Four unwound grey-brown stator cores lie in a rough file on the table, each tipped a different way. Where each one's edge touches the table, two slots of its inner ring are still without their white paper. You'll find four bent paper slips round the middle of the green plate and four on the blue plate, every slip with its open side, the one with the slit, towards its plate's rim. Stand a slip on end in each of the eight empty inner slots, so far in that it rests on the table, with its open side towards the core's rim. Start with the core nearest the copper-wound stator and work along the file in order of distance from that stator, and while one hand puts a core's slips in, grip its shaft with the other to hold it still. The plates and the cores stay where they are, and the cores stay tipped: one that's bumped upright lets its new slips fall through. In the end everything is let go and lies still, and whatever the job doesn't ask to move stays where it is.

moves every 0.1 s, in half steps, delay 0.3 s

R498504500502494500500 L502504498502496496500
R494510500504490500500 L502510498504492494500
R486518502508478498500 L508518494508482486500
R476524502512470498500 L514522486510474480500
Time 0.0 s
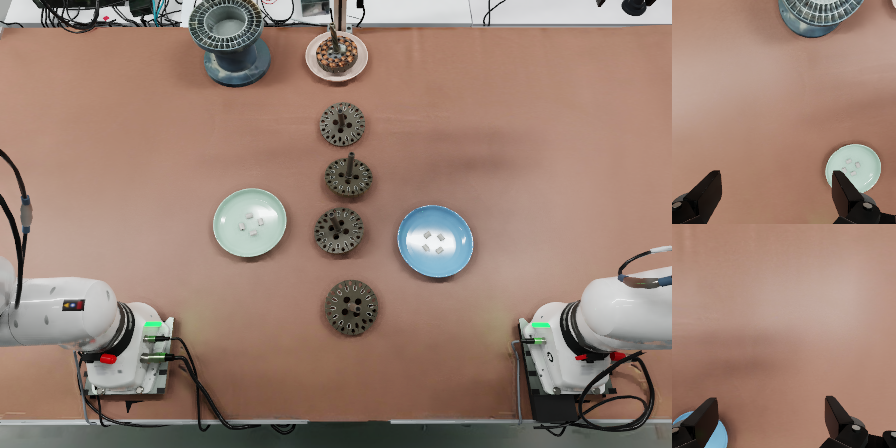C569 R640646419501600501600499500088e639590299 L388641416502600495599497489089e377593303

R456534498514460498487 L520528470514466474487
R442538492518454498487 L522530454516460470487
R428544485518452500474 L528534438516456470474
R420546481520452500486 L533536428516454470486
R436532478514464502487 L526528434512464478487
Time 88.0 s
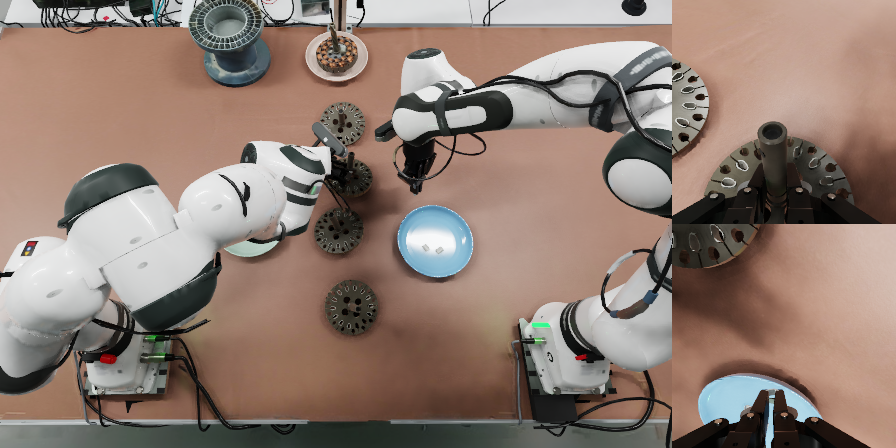C569 R554739365508591459571523566008e610605319 L513748383563571531558484420018e441622289

R428484561520500538492 L500504502
R432486558518500536492 L500504502
R428494559520500536492 L500504502
R424500563522500538492 L500504502
R430506557518500534492 L500504502
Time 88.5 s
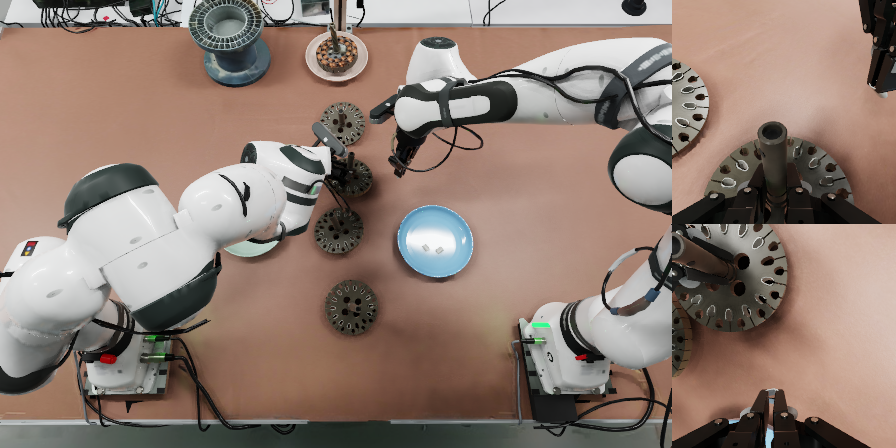C569 R544738377490595471563528572008e612605320 L513748383563571531558484420018e441622289

R428516557520500536492 L500504502
R426522557522500538492 L500504502
R438520548518502532492 L500504502
R444526540518502530492 L500504502
R448526534518502528492 L500504502
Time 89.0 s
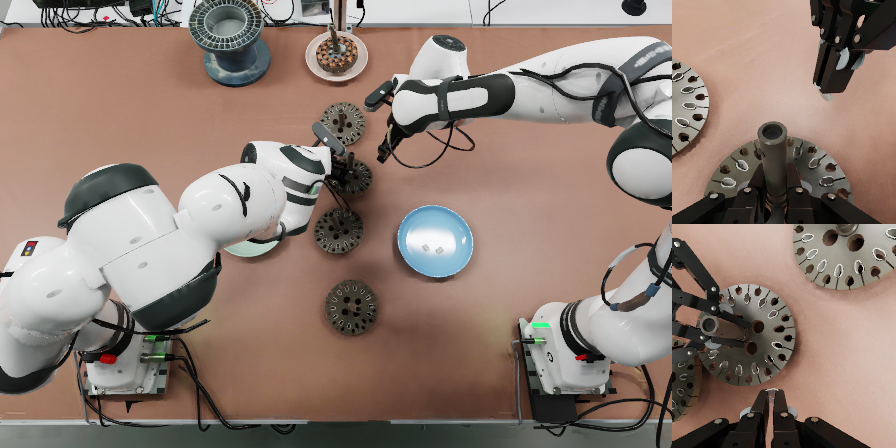C569 R532737387471594483555531578008e612607323 L513748383563571531558484420018e441622289

R456522528516502524492 L500504502
R466526518514502520492 L500504502
R474528512510504516492 L500504502
R480526508510504514492 L500504502
R484524506508504512492 L500504502
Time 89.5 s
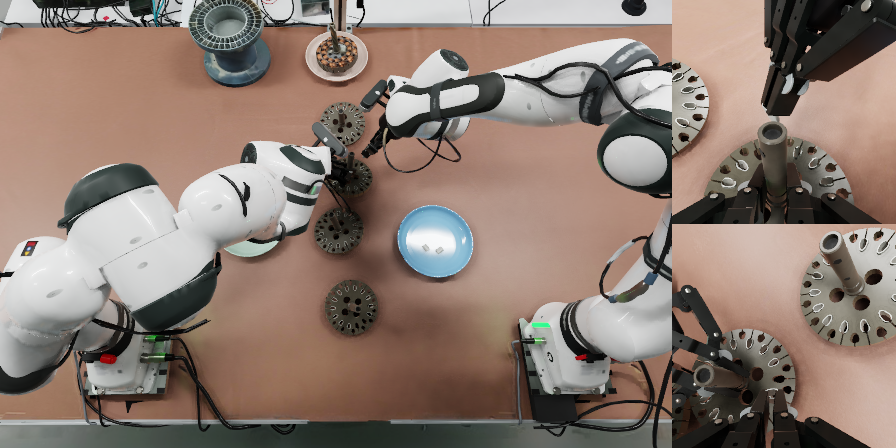C569 R522742393456589493547530583008e612611328 L513748383563571531558484420018e441622289

R490524502506506508492 L500504502
R494522500502506504492 L500504502
R498522498502506502492 L500504502
R498522498502506502492 L500504502
R496518500502506502492 L500504502
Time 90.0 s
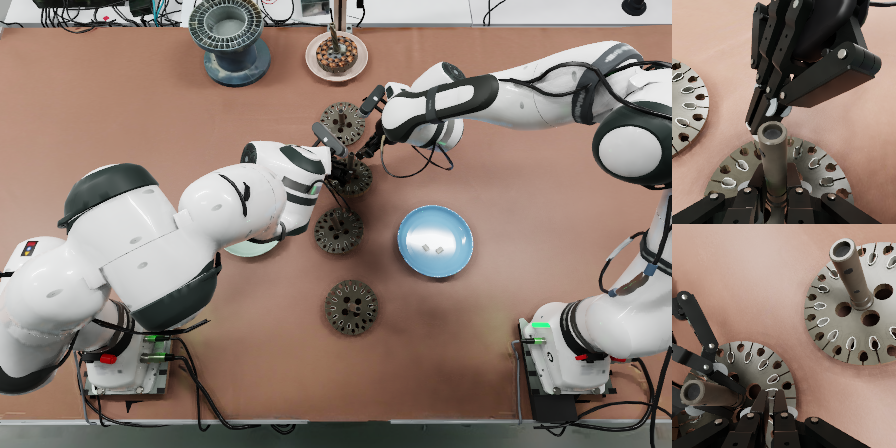C569 R519746393450586497545529585008e613615332 L513748383563571531558484420018e441622289

R498514500502506502492 L500504502
R498510500502506502492 L500504502
R498508502502506502492 L500504502
R500506502502506502492 L500504502
R500506502502506502492 L500504502
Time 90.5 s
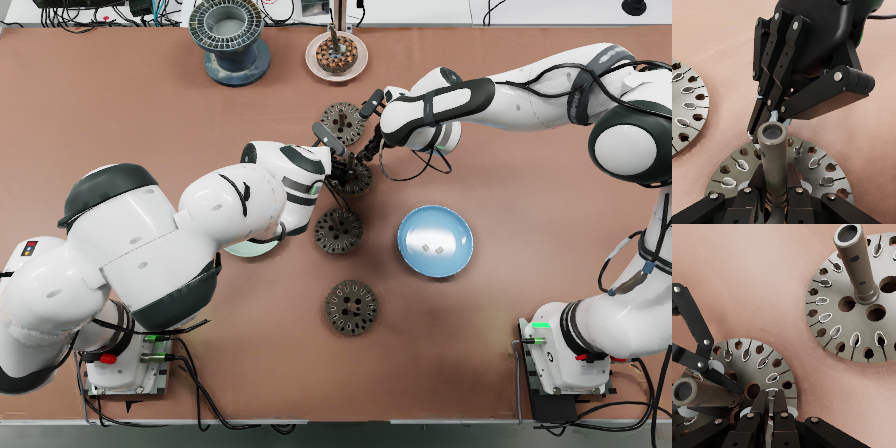C569 R518748393450586497545529585008e613616333 L513748383563571531558484420018e441622289

R500506502 L500504502
R502506498 L500504502
R500504496 L500504502
R500502496 L500504502
L500504502
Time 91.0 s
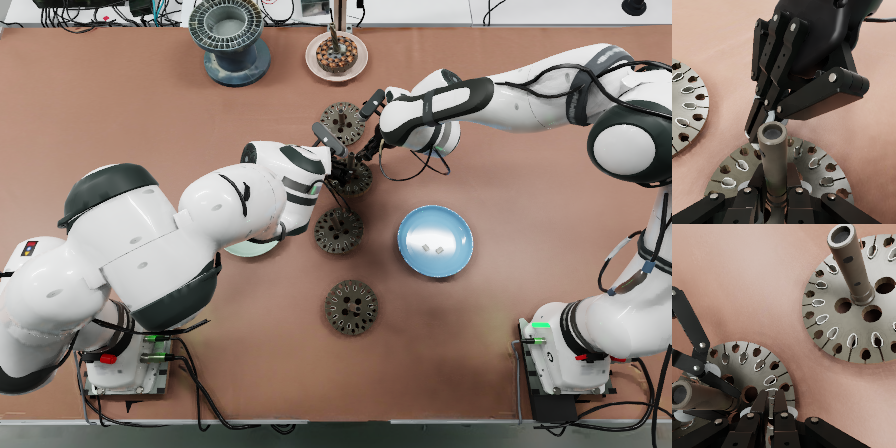C569 R518748393449586498546529584008e612617333 L513748383563571531558484420018e441622289

L500504502
R504498498 L500504502
R506498500 L500504502
R506498500 L500504502
R506498500 L500504502
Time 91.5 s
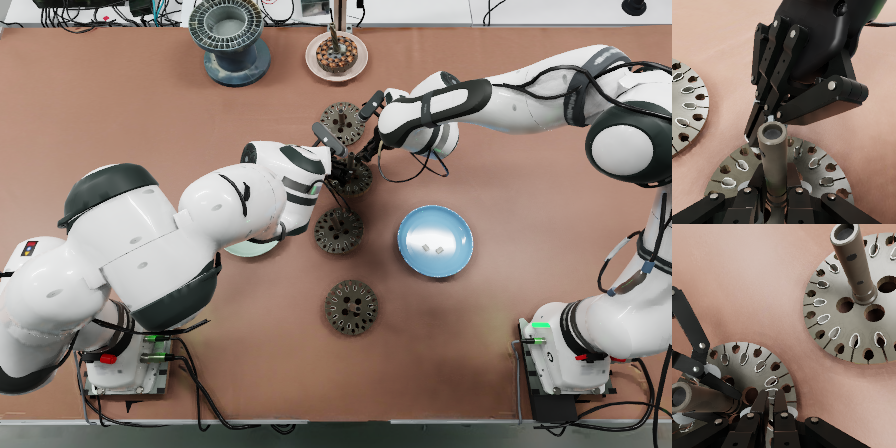C569 R518749393449586499547529584008e612617334 L513748383563571531558484420018e441622289

R504498500 L500504502
R504498500 L500504502
R504498500 L500504502
R504496500 L500504502
R502496500 L500504502
R502496498 L500504502
R502496498 L500504502
R500496498 L500504502
R500496498 L500504502
R502496498 L500504502
L500504502
L500504502
L500504502
L500504502
L500504502
L500504502
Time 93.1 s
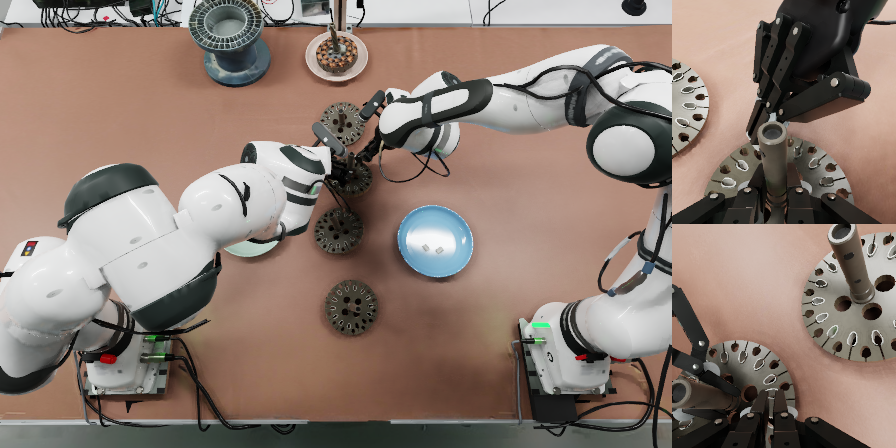C569 R518749393449586499547529584008e612617333 L513748383563571531558484420018e441622289

R498508498 L500504502
R498514498 L500504502
R498518496 L500504502
R496520498 L500504502
R496520500 L500504502
R494520502 L500504502
R492518504 L500504502
R492518506 L500504502
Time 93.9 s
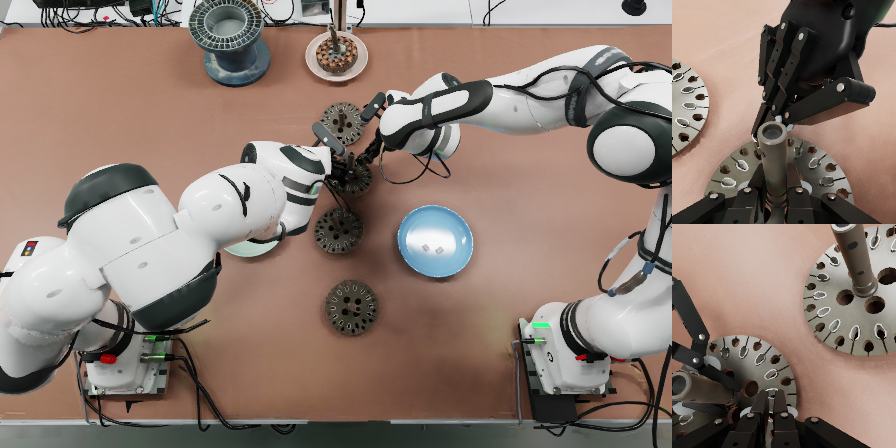C569 R519750392450586498547529584008e612617333 L513748383563571531558484420018e441622289

R492518506 L500504502
R490518506 L500504502
R490518508 L500504502
R490518508 L500504502
R490518508 L500504502
R490516506 L500504502
R488510506 L500504502
R486502506 L500504502
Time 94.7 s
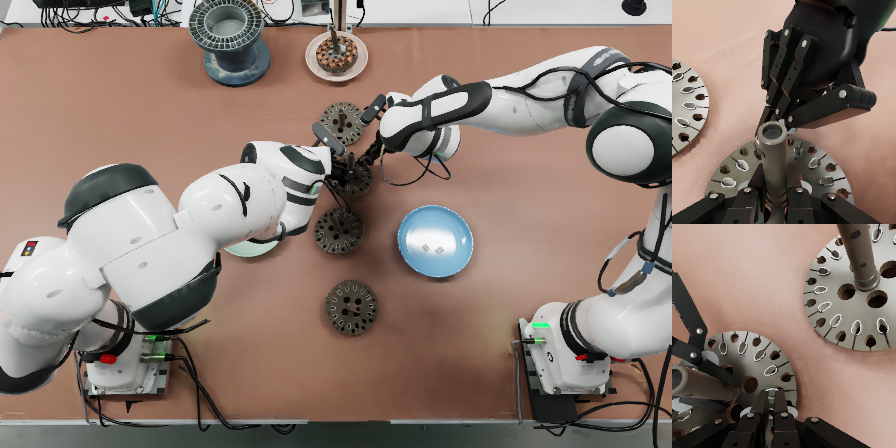C569 R520751391450587498547529584008e612617333 L513748383563571531558484420018e441622289

R488502504 L500504502
R490504502 L500504502
R492504502 L500504502
R494504500 L500504502
R498504500 L500504502
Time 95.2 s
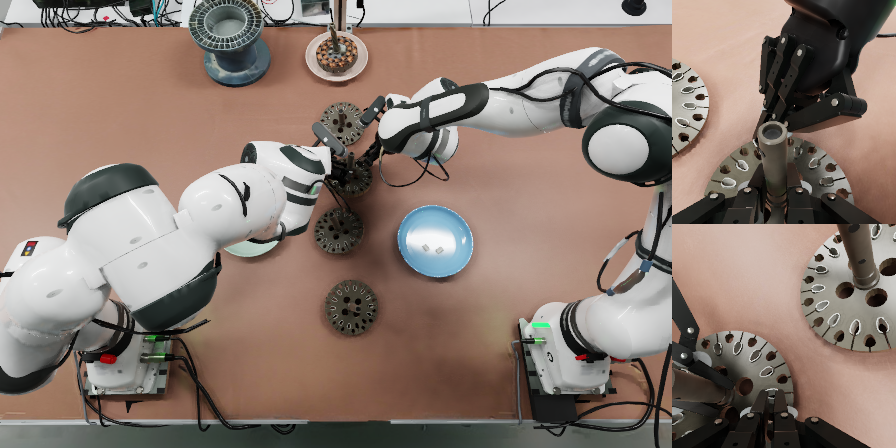C569 R519753392450586499547528584008e611618334 L513748383563571531558484420018e441622289

L500504502
R502502500 L500504502
R502502500 L500504502
L500504502
L500504502
